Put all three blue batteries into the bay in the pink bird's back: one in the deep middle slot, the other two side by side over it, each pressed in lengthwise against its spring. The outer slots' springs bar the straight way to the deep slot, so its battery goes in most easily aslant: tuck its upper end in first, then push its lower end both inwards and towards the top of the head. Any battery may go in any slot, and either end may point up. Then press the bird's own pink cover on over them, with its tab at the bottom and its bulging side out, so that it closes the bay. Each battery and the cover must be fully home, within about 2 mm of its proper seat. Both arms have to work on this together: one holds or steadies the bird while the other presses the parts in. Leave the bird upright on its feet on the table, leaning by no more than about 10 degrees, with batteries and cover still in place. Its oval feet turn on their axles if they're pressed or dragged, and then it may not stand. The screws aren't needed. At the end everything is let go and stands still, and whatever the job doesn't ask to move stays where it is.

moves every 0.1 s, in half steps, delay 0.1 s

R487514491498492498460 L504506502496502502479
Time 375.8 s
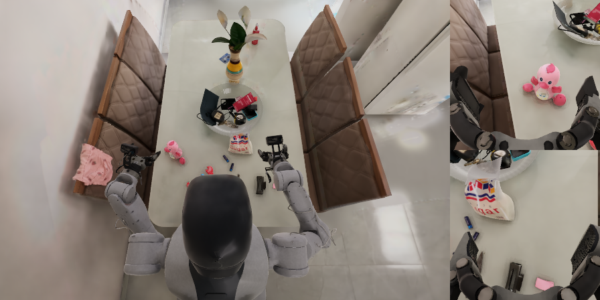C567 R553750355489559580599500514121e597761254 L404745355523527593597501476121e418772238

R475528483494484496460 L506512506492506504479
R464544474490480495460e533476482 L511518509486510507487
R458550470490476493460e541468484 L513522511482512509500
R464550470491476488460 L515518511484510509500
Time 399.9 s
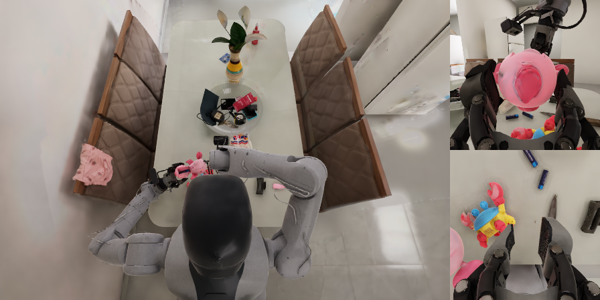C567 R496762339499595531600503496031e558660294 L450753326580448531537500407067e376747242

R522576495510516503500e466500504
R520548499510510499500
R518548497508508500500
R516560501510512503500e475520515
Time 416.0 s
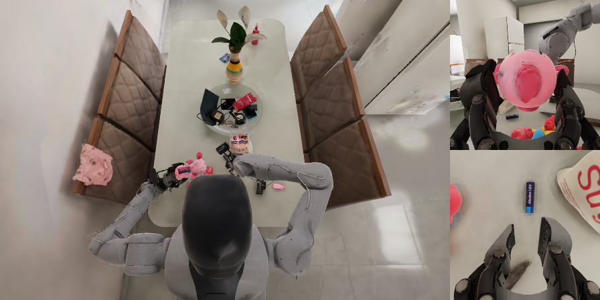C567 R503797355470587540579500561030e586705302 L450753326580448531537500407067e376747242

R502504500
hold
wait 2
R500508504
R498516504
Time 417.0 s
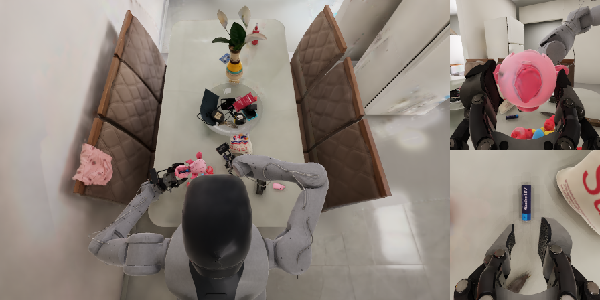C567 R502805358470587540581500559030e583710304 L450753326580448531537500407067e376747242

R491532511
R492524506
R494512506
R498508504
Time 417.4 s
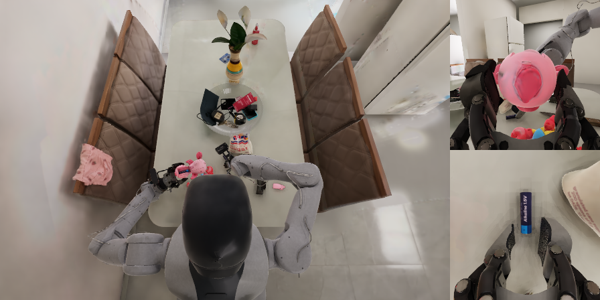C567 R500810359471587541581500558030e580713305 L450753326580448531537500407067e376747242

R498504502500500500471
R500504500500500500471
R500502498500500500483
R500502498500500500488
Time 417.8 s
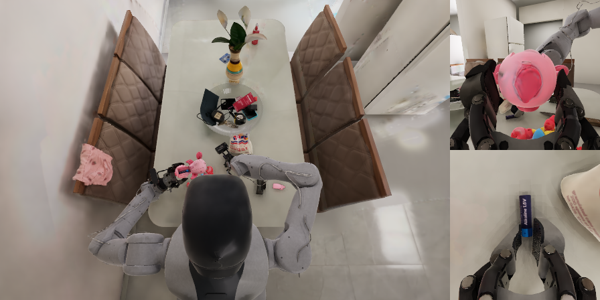C567 R500810360470586541581500558013e579713305 L450753326580448531537500407067e376747242

R500502498500498500488
R500502498500498498488
R504494494
R506484492e516498493
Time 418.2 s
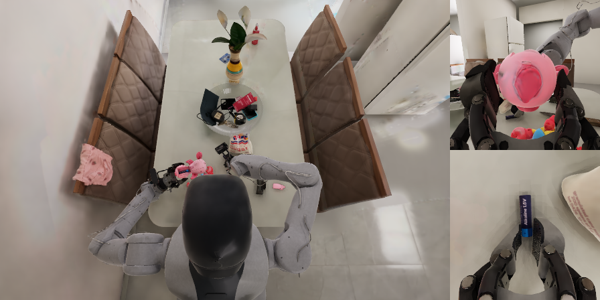C567 R500810360471586541581499559013e580713305 L450753326580448531537500407067e376747242

R509454485e529482488
R509430481500496500490
R495406482502482498490
R485392485504474496490
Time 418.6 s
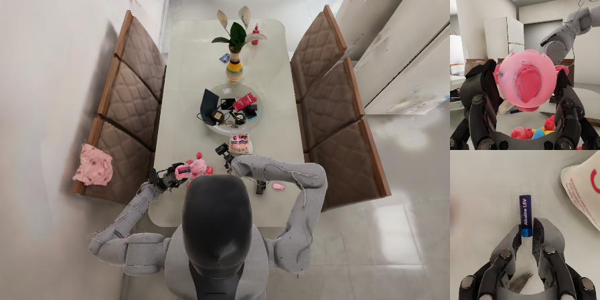C567 R501799354470588538577499563013e584706303 L450753326580448531537500407067e376747242

R473382488506468492490
R467378490508462492490
R461376490508460492490e500448492
R463380488507462490490e496458492
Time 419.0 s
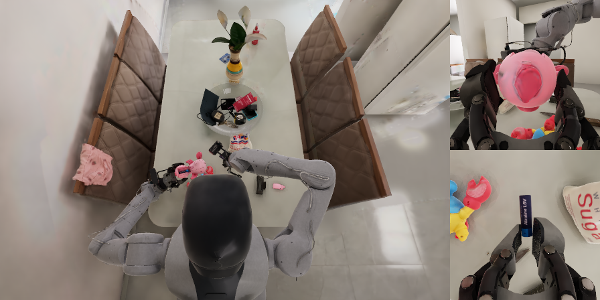C567 R496776351467589531558493581013e584693302 L450753326580448531537500407067e376747242

R461382488506462492490
R463380488506462492490
R463378492508464492490
R463380490508462492490
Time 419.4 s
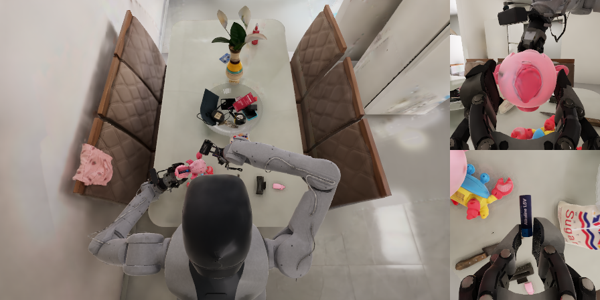C567 R489754346466591523532489594013e581685301 L450753326580448531537500407067e376747242

R461390488508462492490e470470502
R459398486508462492490e464478504
R447440479508462494490
R440472475510464493490
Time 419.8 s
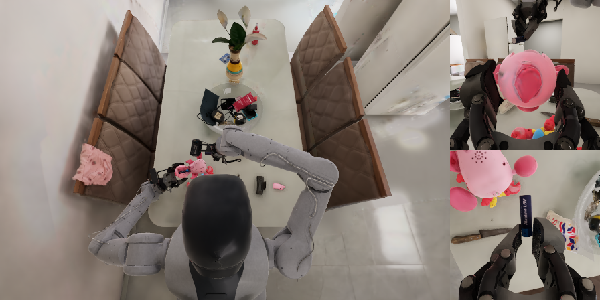C567 R480736343466592517504483599013e575679302 L450753326580448531537500407067e376747242

R440504469508464494490
R442512473508466496490
R459514480506476496490
R467510484506482498490
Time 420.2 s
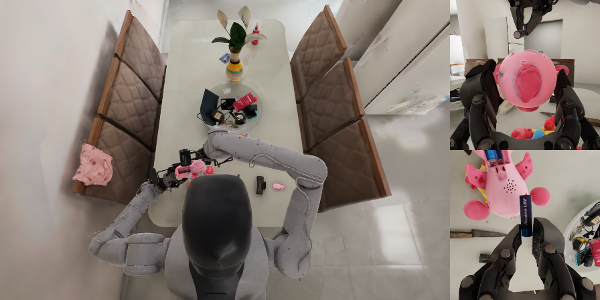C567 R470738337467593514481479596013e566678304 L450753326580448531537500407067e376747242

R469508486504482498490
R471508486504484498490
R475506489504488498490
R481504491502490498490
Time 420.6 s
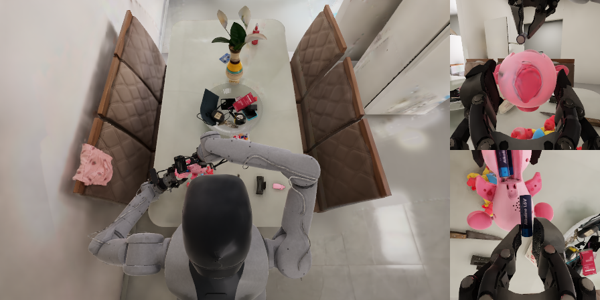C567 R465741334467594513470477593013e562679305 L450753326580448531537500407067e376747242

R486500495502492500490
R488500497502494500490e494510504
R488500497502494500490
R488502495502492500490
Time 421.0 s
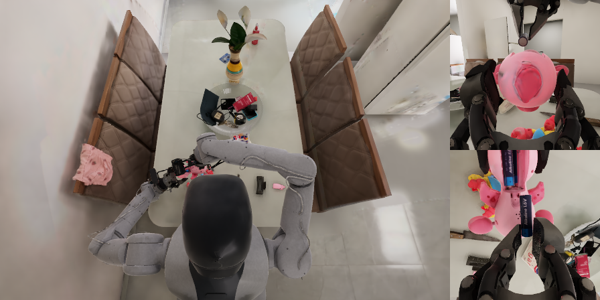C567 R463741333467594512466477591013e560680305 L450753326580448531537500407067e376747242

R488502495502492500490
R490500497
R494498498
R498496500
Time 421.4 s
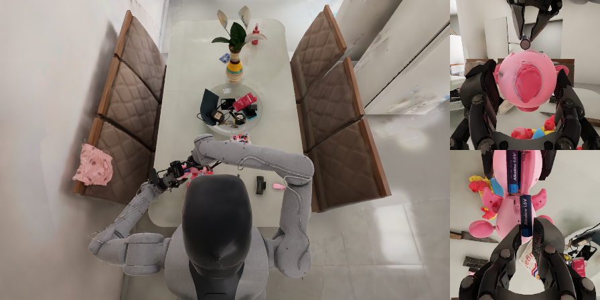C567 R461742332467594511463476590013e558680306 L450753326580448531537500407067e376747242

R498496502
R498496502
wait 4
R494502498502500500490
R488506497
R475514489504500496490
R467520488504502496490
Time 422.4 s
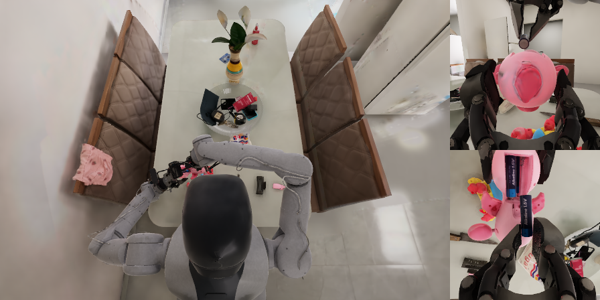C567 R458743332467593513463474589013e556680306 L450753326580448531537500407067e376747242

R469524486504502496490
R475524489
R484522493
R490520497
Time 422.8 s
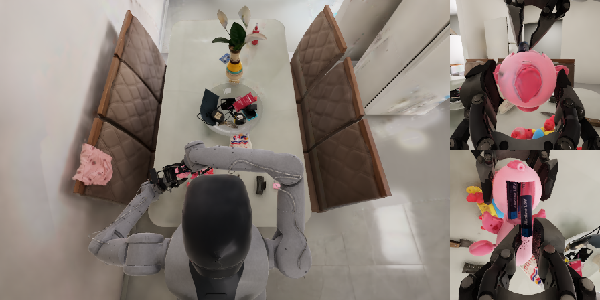C567 R453746329469594515463473589013e550681306 L450753326580448531537500407067e376747242

R496516498
R498512498
R500508500500500498514
R500504500500500498510
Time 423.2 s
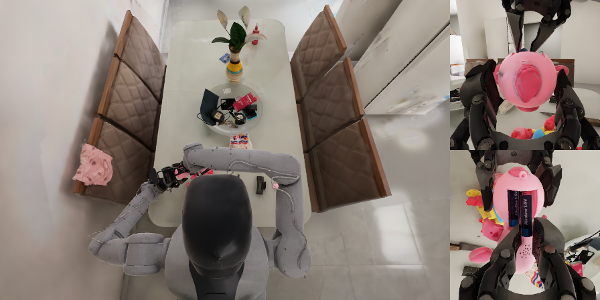C567 R452748329469594515463473589014e549682307 L450753326580448531537500407067e376747242

R502502500500500498507
hold
hold
hold
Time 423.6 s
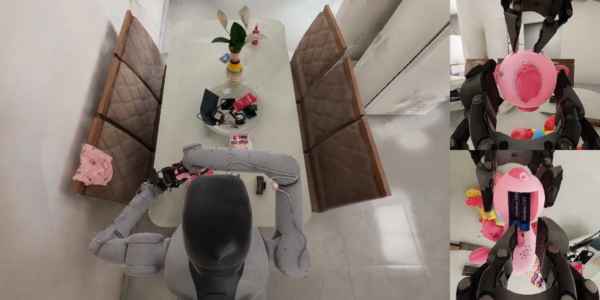C567 R452748329469594515463474589022e549682306 L450753326580448531537500407067e376747242

R504492498
R506484498
R510470497500506500540e510494499
R514462497498512500540e512490497
R510470497496522500540
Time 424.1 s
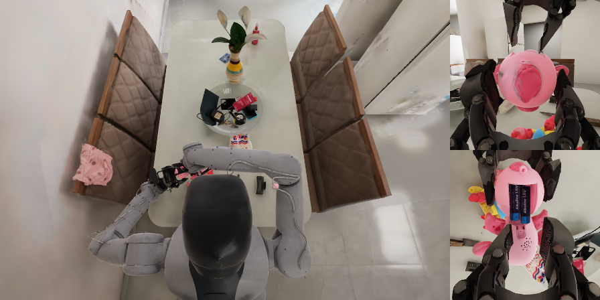C567 R454744328471594515467475591054e549680306 L450753326580448531537500407067e376747242

R510482503496530498540
R510490503494534498540
R510494503494538498540
R510494503494538496524e487474487
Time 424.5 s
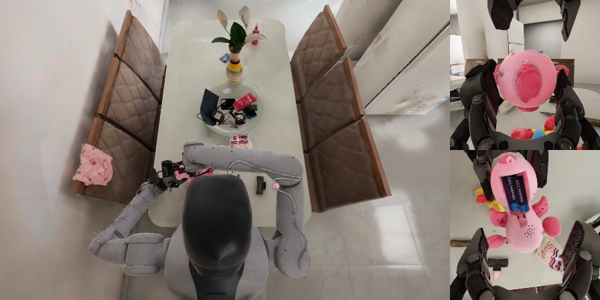C567 R457742329477596518491480597110e549678305 L450753326580448531537500407067e376747242

R510496503494536496510e483470485
R515496511496538496500
R517498509496538496500
R518500507494538496500
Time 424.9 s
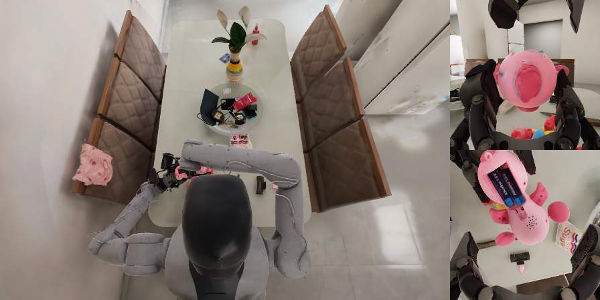C567 R460741330484597519518484597120e546674303 L450753326580448531537500407067e376747242

R518500507494538496500
R519502509494538496500e489478487
R518502507494538496500e487474485
R521498513496538496500
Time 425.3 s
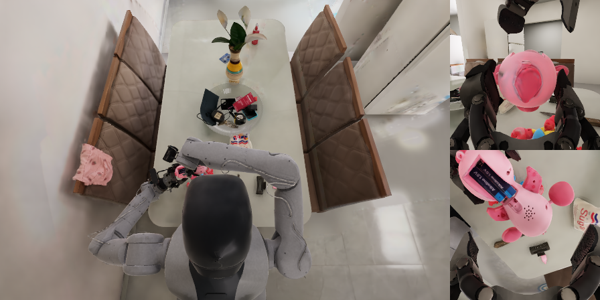C567 R464742331492598517545489589120e545672302 L450753326580448531537500407067e376747242

R521500511496538496500
R521502509494538496500
R518502507494538496500
R519504509494538496500e487484489
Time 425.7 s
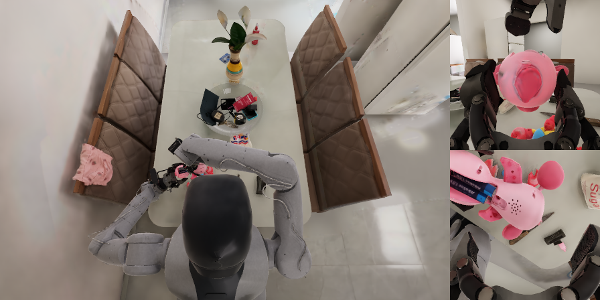C567 R468742333499599514568491573120e543670301 L450753326580448531537500407067e376747242

R516508507494538496500e485484487
R517508513496538496500
R513510509496532498500
R510510503496522498500
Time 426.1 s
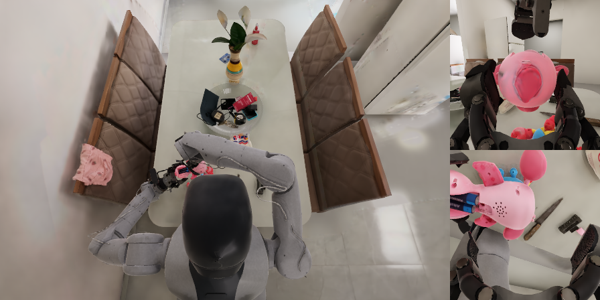C567 R471744335504600509585492553120e540669299 L450753326580448531537500407067e376747242

R508510502496520498500e485488489
R508510502496522498500e483484487
R513506509500522496500
R506504506500514498500
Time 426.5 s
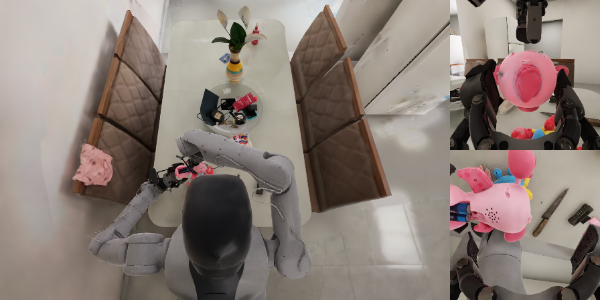C567 R473746335506600505592493540120e539668298 L450753326580448531537500407067e376747242

R504504504498512498500
R504506502498514498500e485490489
R502506502498508500500e487488489
R502500506
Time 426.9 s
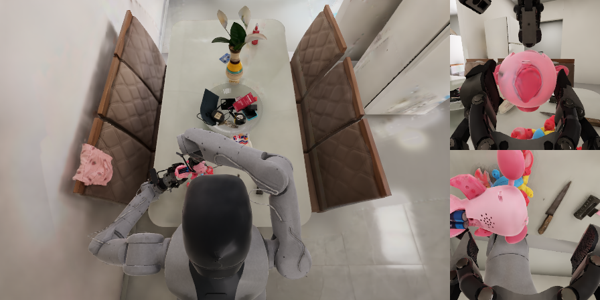C567 R474747335507600503594493533120e537667297 L450753326580448531537500407067e376747242

hold
hold
hold
R498504500
R496508498500500502500
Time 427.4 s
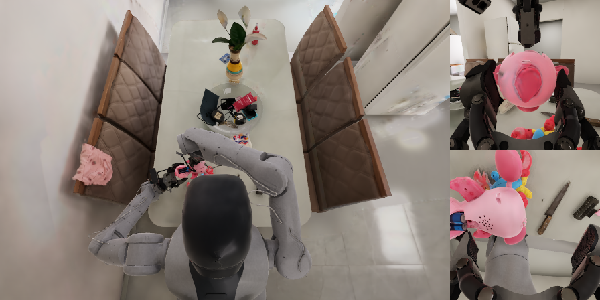C567 R474747335507600503594492533120e537667297 L450753326580448531537500407067e376747242

R498508496
R498510494496500502500
R496512494e496492494
R496514494498500504500e494490492
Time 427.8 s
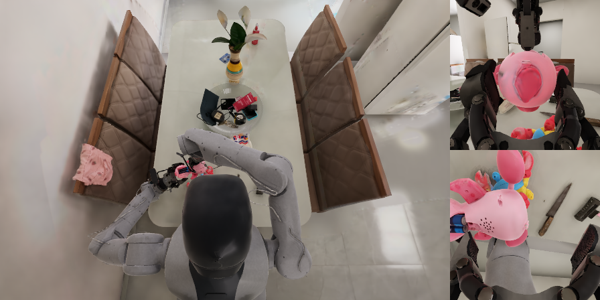C567 R473749334505600501594495533120e537667297 L450753326580448531537500407067e376747242

R498510500
R496510496
R494510494498500502500
R492510494
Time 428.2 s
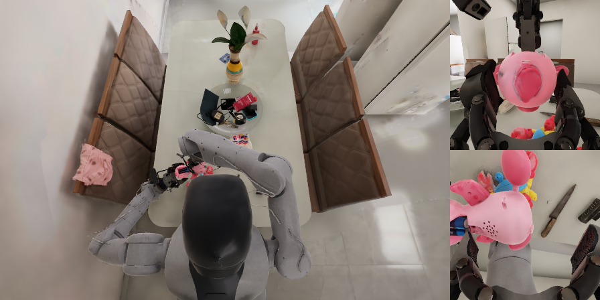C567 R472751334504600502594496533120e535667296 L450753326580448531537500407067e376747242

R492508494
R490508495e484498493
R488508495e481496491
R490506499
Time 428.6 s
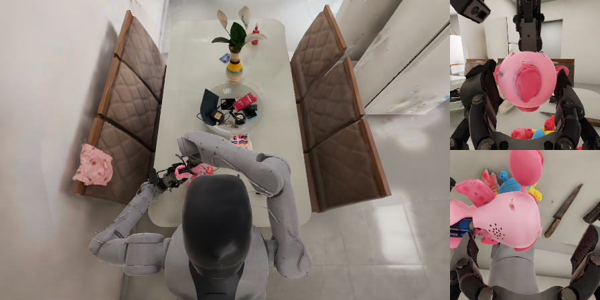C567 R470752333503600501595497532120e534667296 L450753326580448531537500407067e376747242

R490506497
R490506497
R488508493
R487510491
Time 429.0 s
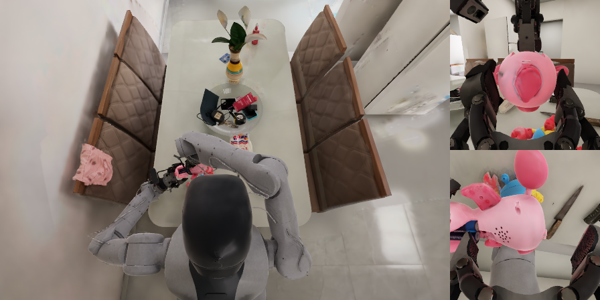C567 R468753333503600502595496532120e532667296 L450753326580448531537500407067e376747242

R487512491
R490512493
R494508494
R496504496
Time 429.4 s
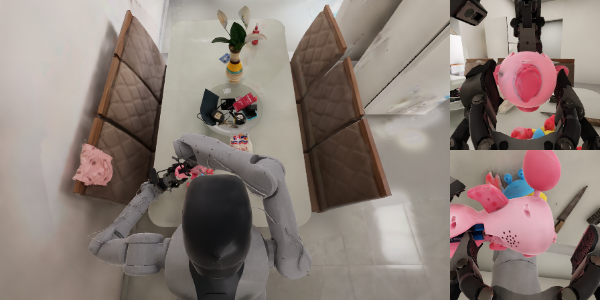C567 R466754332503600502595496532120e530668296 L450753326580448531537500407067e376747242

R498504498
R498504498
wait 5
R502486500
R504470502500498498500
R517442509500496498500
